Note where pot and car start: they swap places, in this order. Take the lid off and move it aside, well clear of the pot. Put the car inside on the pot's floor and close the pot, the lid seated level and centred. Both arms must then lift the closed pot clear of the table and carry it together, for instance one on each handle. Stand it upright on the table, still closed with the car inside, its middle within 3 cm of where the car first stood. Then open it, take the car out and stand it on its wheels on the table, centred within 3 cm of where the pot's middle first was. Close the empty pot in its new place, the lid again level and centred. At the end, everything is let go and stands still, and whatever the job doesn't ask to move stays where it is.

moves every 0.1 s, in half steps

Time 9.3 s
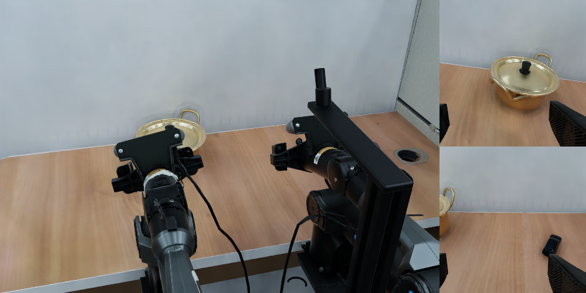C532 R538641477474534590596504526090 L466638460483528595596482523091

R500500508486502497500 L501498506486502497500
R501498515473504494500 L499496512474502496500
R502496525461506493495 L499492520462504495491
R505492532457510492495 L500486527458506495491
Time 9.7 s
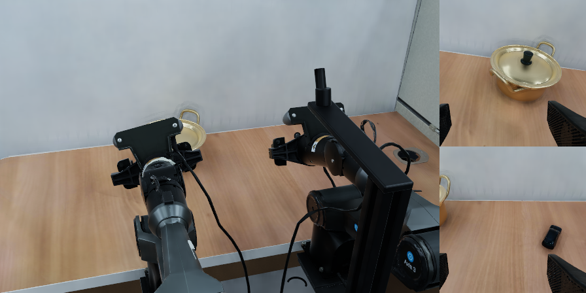C532 R537642479477548584597504525087 L466639462485542589595482525085

R508498537452514493494 L503488533456508496491
R511504540452516495500 L504490538455510498495
R514508544452518495495 L502492544453510498493
R516512547452518493500 L501492548453510498495
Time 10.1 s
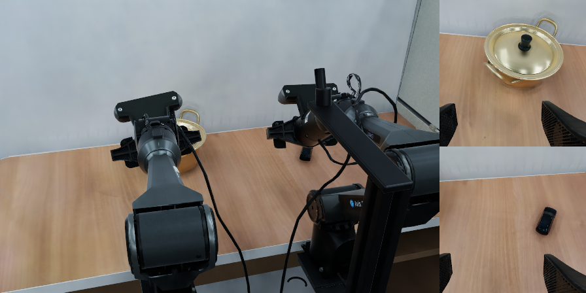C532 R539642485485570570599506516081 L467637468490564576596487524076

R517514549452518495495 L502492556453510498492
R519516552451520497500 L502494562455512498494
R522518554451522497500 L505496569455514500493
R522522556453522499500 L503496575456514502495
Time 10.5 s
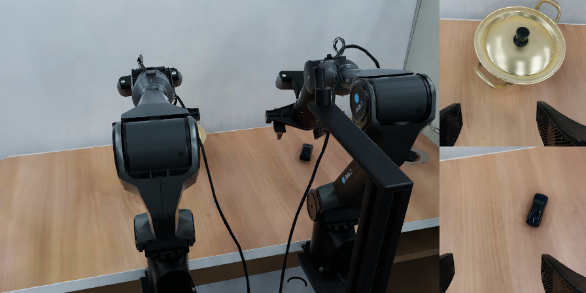C532 R541645494493586550600505504078 L467636478495581558597491521066

R525526559453524499495 L505498577460514503493
R529530560452526501494 L503498577463514502495
R533528563454528502494 L505502577467514503494
R533530561456528502500 L505498575472514504500
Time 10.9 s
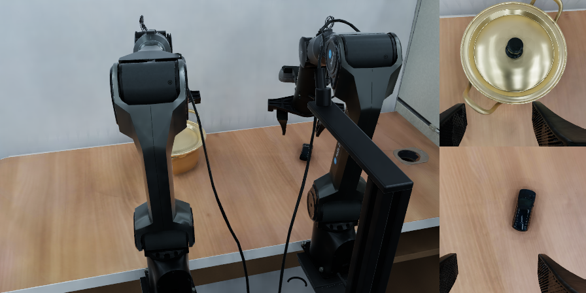C532 R545649505499596527599504490071 L468637491498592540599495516059

R526524541469520501500 L504500552481510504500
R523520532475518502500 L505500542485508503500
R522518530477516501500 L504500538487508503500
R523518532479516501500 L503498540487508501500
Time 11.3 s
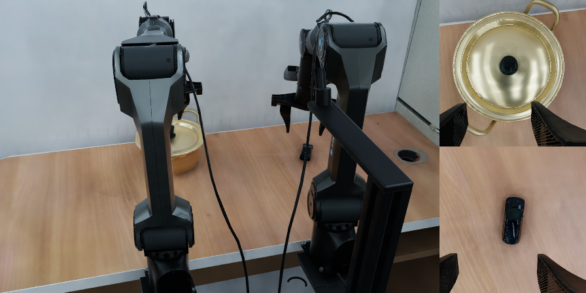C532 R549653512501599513598502481071 L468637499499595532599497512058

R520516527481514502500 L504500536489506502500
R515512514487510501500 L503500523491504502500
R514508509489510502495 L504500517493504503495
R512508509489508502495 L503500515495504503495
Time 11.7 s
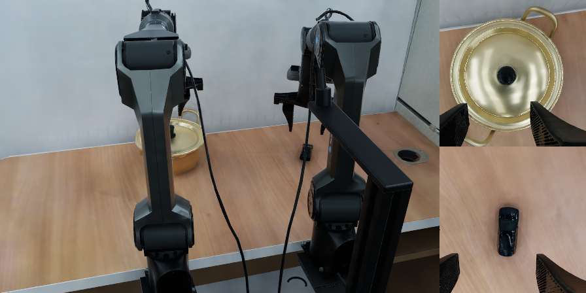C532 R551655515501600508597501477068 L469637503499596528599498510055

R514508511489510502500 L502500517496504501500
R512508511489508502500 L502500519
R512508511491510502500 L504500519496504501500
R512508511491508502500 L504498517495504503500
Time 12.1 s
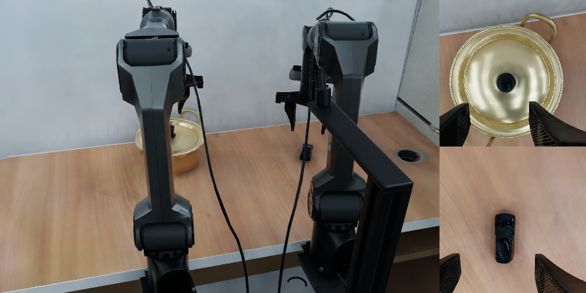C532 R552656517501600505597500475066 L469637505499596527600498509053

R511506507493508503500 L503498513496504501500
R508504502494506501500 L503500507
R506502499496504501500
R504502499
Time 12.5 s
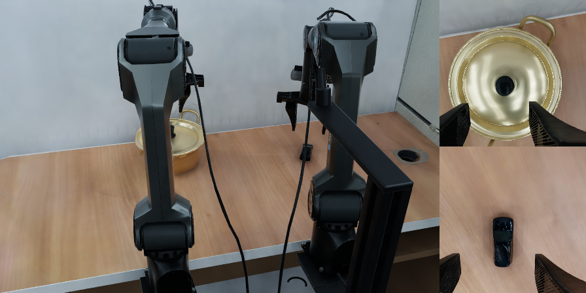C532 R553656518501600503596500473066 L469637507499597526600499508053

R505502497
R505502497
R505502497
R505502497
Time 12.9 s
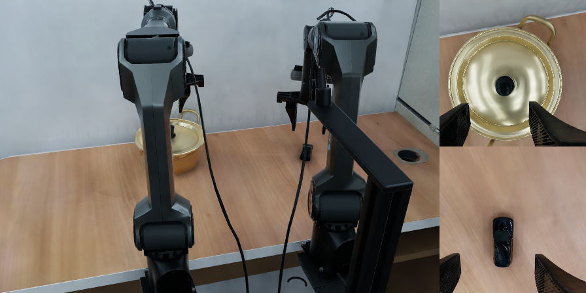C532 R553656518501600503596500473066 L469637507499597525600499508053

R505502497
hold
hold
hold
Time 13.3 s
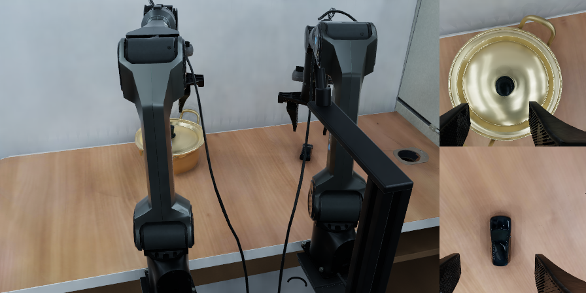C532 R553657518501600502596500472066 L469637507499597525600499508053

hold
hold
R497520497 L501520506
R495540493 L501542513
R494560490498500500491 L501564521500500500495
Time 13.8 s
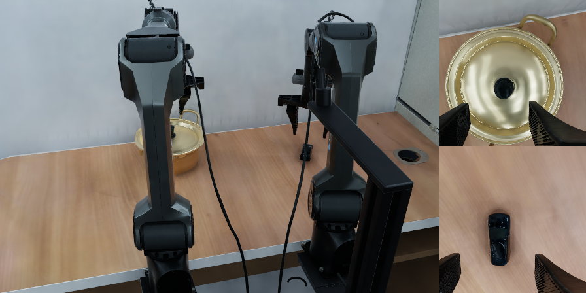C532 R553659517501600500596499471065 L469640508499597525600499507052

R494572492498500500491 L501576523502500500495
R493572496500498500491 L501576523502500500495
R494568501502498500495 L499572522
R495554503 L498558518
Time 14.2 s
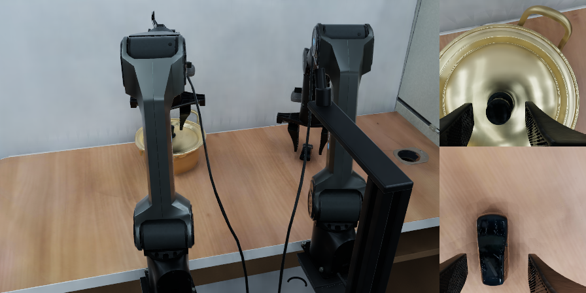C532 R553670515500600498596499471055 L469652511499597524600499507047

R495542505 L499544514
R495526503502498498491 L498526508502500500491
R495514503502498500491 L499514506502500500491
R496506501502498500482 L498508502502500500482
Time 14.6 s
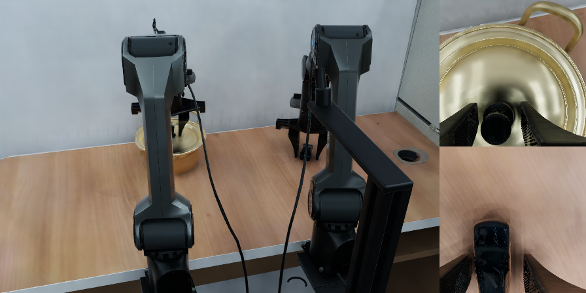C532 R553674516500600498596500471047 L469656512499597524600499506039

R496506501502498498482 L498506502502500500482
R496506499502498498482 L498504500502498500482
R496508499502498498482 L498504500502498500484
R498506500500498498482 L498506500500498500485
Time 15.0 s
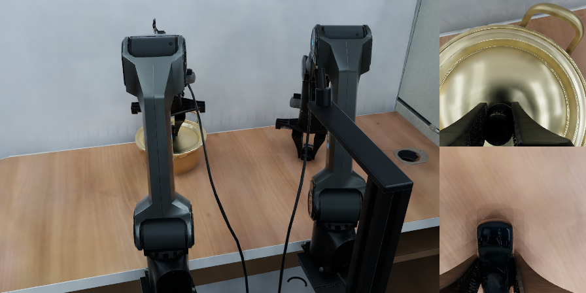C532 R553674516500600498596500471029 L469656512499597525600499506022

R498506500500498498491 L498506498500498500491
R498506500502498498491 L498506498500498500491
R498488500500498498491 L498488500500498500491
R498472500 L498470498
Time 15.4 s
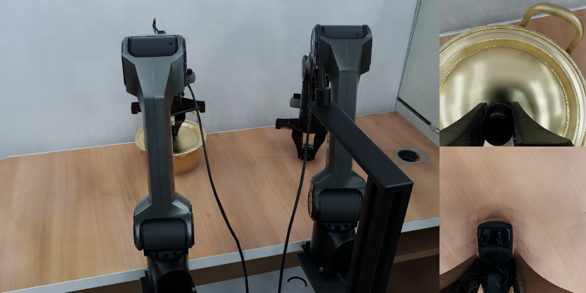C532 R553674516500600498596500470029 L469656512499597525600499506022

R498446500 L498444498
R498422502 L500424500
R498418502 L500418500
R498424502 L500422500
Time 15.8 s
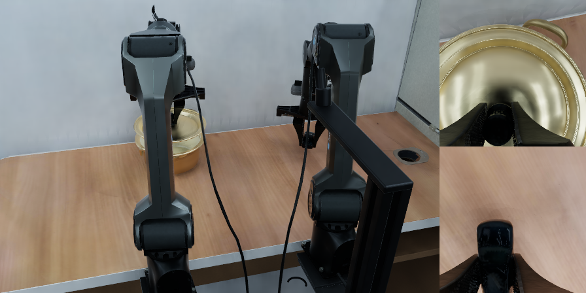C532 R553664516500600498595500470029 L469646513499597523600500506022

R498452500 L500446498
R498472498 L498468498
R498486500 L500482498
R498488500 L500486498
